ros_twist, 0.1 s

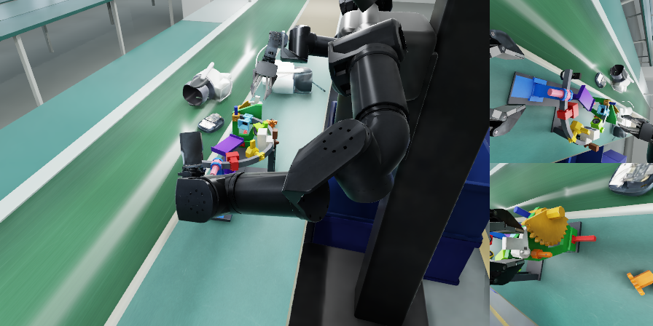R 328 -239 218, 13 50 -85, -97 -10 -21, 36. L 359 301 201, 26 -79 -55, -94 -33 3, 64. Camera 52 989 788, 21 -79 -57, -97 -26 0

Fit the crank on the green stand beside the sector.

right_twist: {linear: {x: 0.007, y: -0.015, z: 0.009}, angular: {x: -0.01, y: -0.02, z: -0.01}}
right_gripper: {position: 0.039}
left_twist: {linear: {x: 0.000, y: 0.000, z: 0.000}, angular: {x: 0.00, y: 0.00, z: 0.00}}
left_gripper: {position: 0.064}
